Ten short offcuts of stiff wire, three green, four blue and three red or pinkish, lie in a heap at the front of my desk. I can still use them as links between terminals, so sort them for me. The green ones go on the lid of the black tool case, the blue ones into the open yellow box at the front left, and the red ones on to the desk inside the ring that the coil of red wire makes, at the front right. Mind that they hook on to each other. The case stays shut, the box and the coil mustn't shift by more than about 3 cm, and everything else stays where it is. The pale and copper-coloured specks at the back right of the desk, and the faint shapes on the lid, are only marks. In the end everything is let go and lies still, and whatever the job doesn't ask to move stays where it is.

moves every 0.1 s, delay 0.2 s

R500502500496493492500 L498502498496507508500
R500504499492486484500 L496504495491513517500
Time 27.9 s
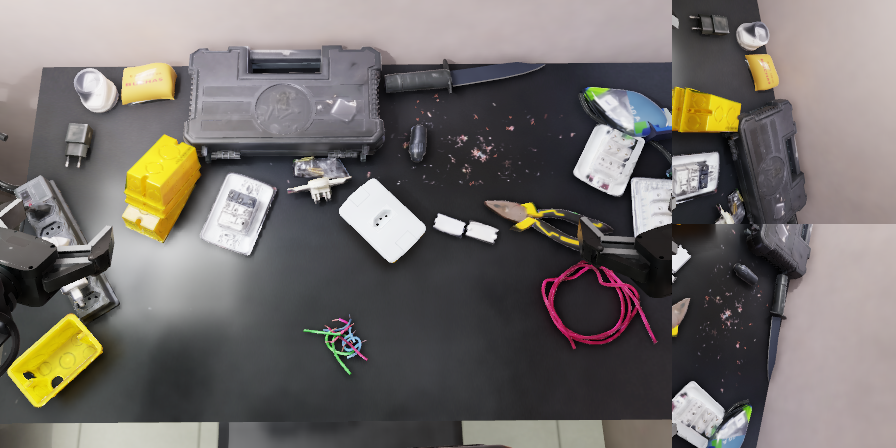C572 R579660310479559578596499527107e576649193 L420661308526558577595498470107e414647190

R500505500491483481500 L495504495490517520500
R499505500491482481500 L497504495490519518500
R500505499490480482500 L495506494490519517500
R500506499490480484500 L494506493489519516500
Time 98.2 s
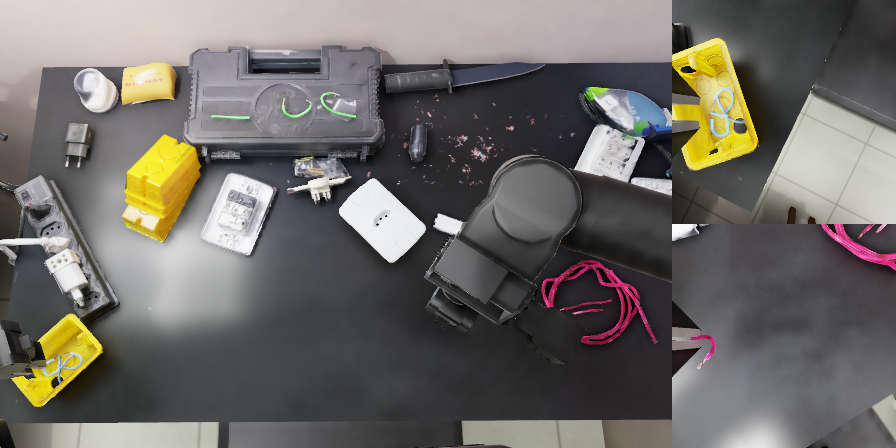C572 R538696284501600500444501417002e600615267 L396693266500600499409500458012e367589208

R564501502500499500499e539466472
R565500504501497499499
R564501502
R563502501499499499499
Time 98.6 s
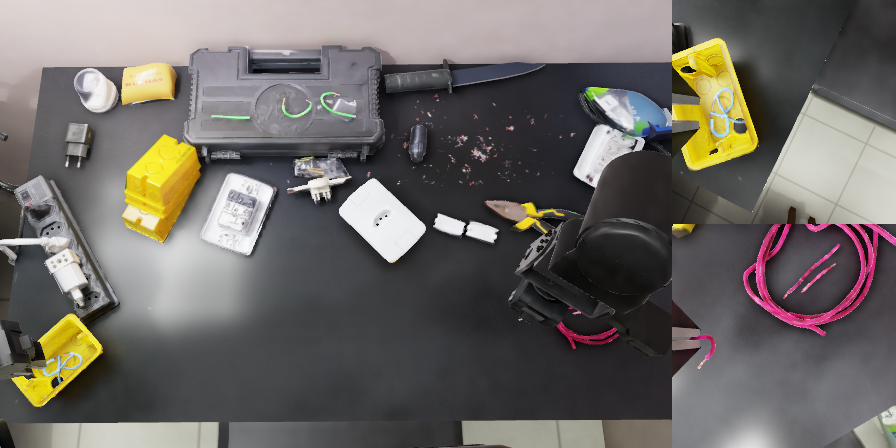C572 R564697286500600501446500416002e616606254 L396693266500600499409500458012e367589208

R560510500499499499499
R555519500500498499499
R535530497
R517537495499500499499
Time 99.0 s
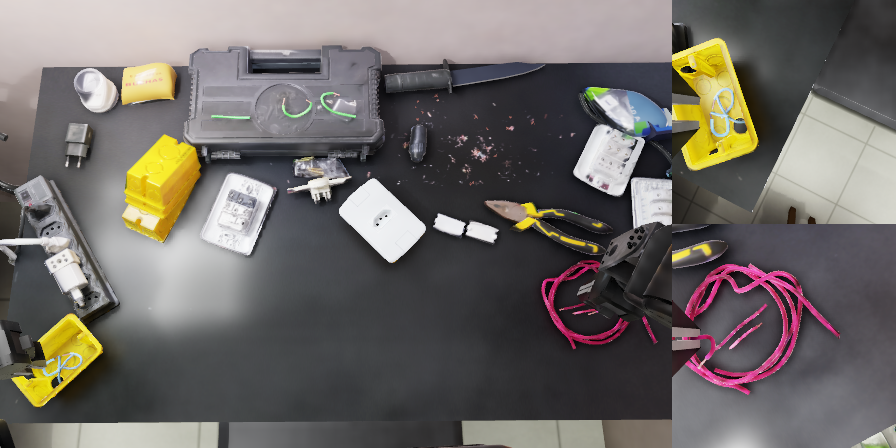C572 R588700288500600501449501414002e624597242 L396693266500600499409500458012e367589208

R504532496
R503524496
R502512498499499500514
R502505498499499500510
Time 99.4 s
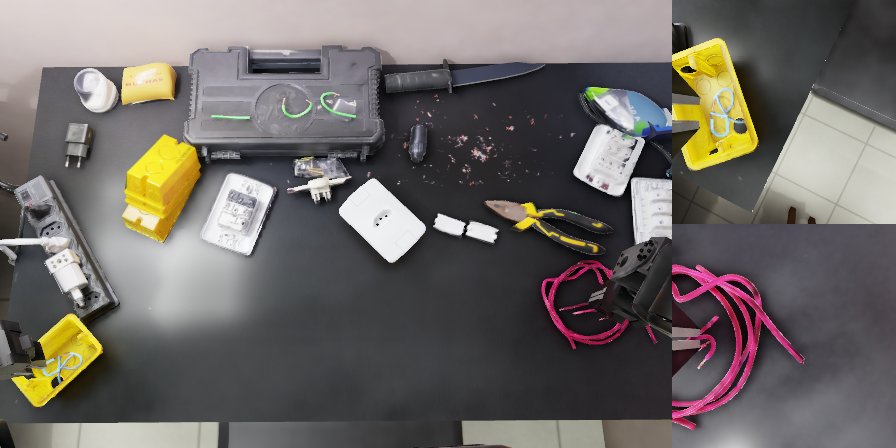C572 R595712287500600501449501414002e624599241 L396693266500600499409500458012e367589208

R502501499500500500507
hold
hold
R501501499
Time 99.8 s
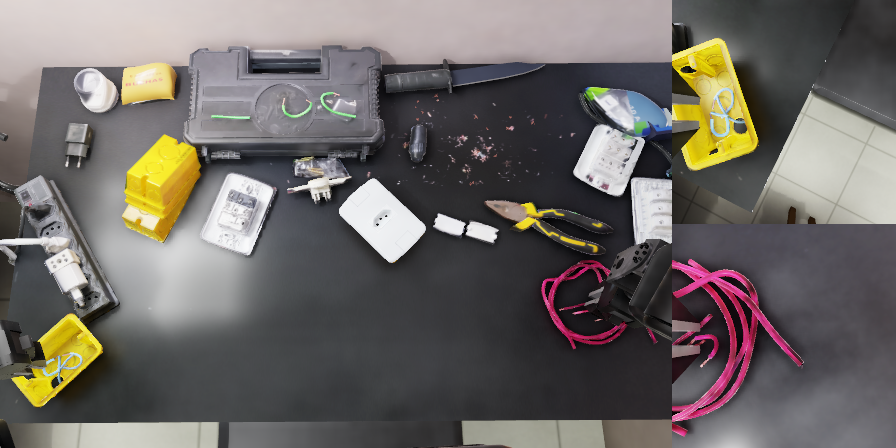C572 R595714287500600500450500413011e624600241 L396693266500600499409500458012e367589208

R501488499
R501474499
R500456501500500500529
R499444503501500500529
R499444505502500500519
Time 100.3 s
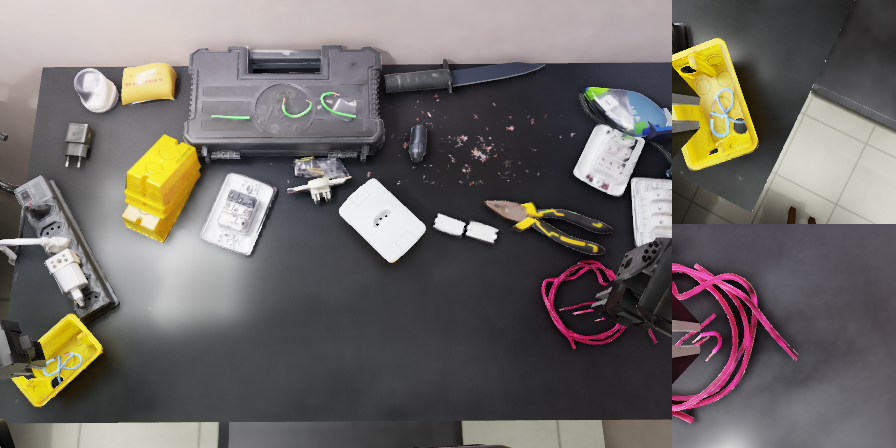C572 R595707285500600499450500413016e625597239 L396693266500600499409500458012e367589208

R498448504501500500505
R498470503
R499490504
hold
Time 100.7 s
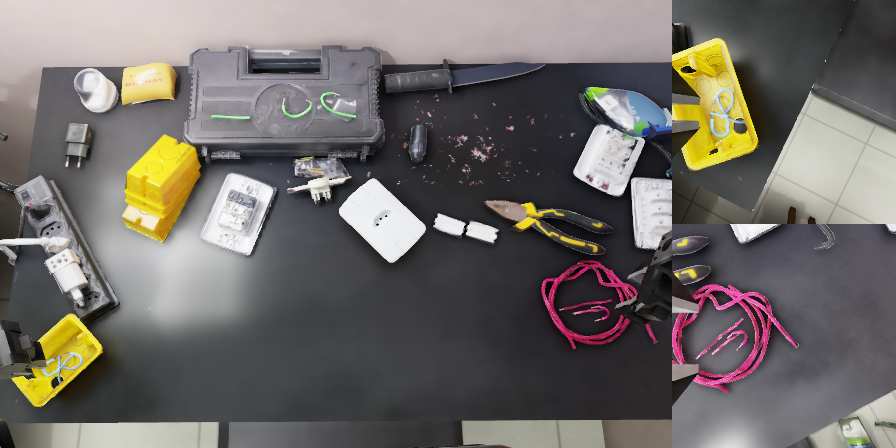C572 R595688285501600498450499414040e628589234 L396693266500600499409500458012e367589208

hold
hold
hold
hold
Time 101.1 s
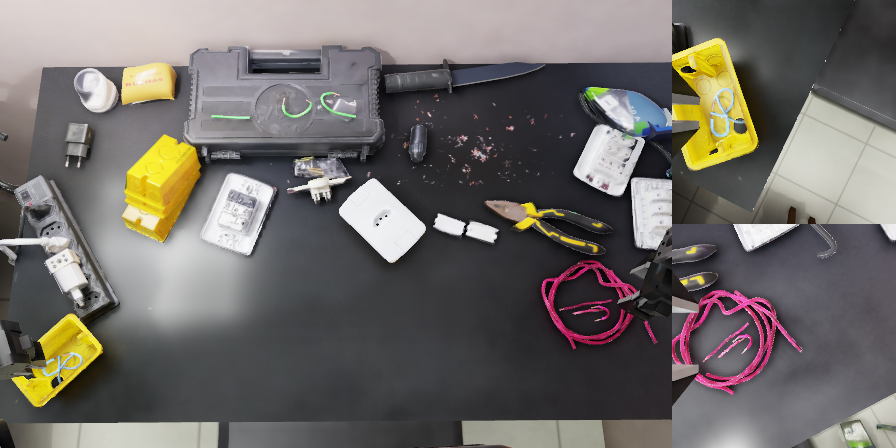C572 R595686286501600500450500413040e628589233 L396693266500600499409500458012e367589208

hold
hold
hold
hold
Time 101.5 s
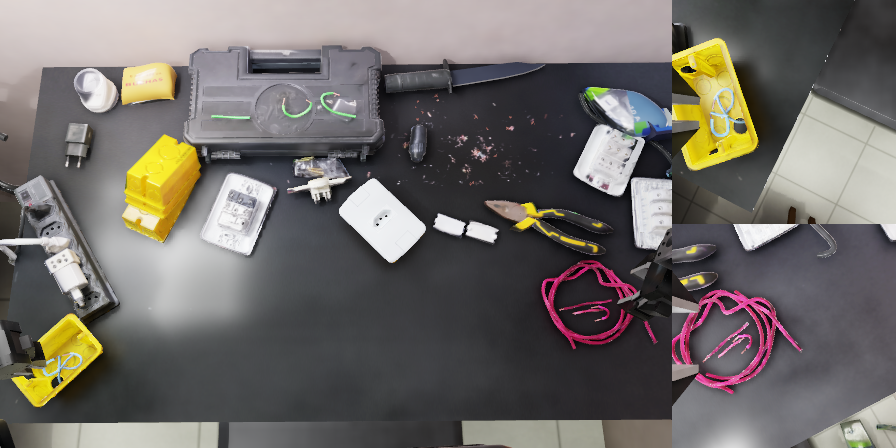C572 R595686286501600500450500413040e628588233 L396693266500600499409500458012e367589208

hold
hold
hold
hold
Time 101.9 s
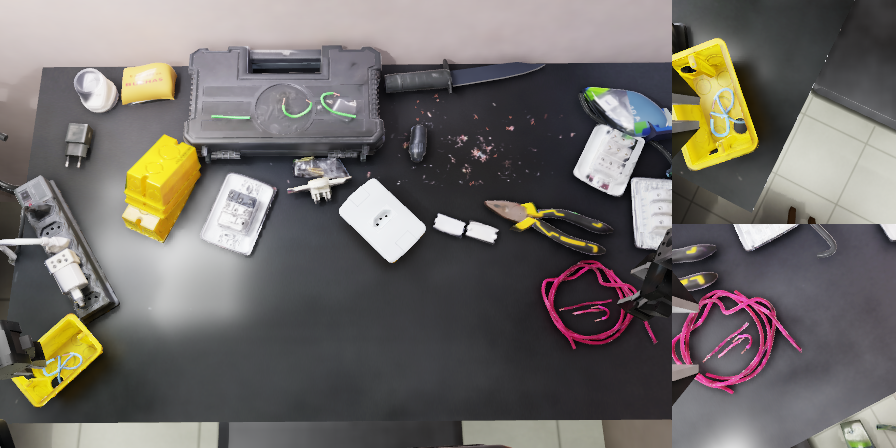C572 R595686286501600500450500413040e628588233 L396693266500600499409500458012e367589208

done
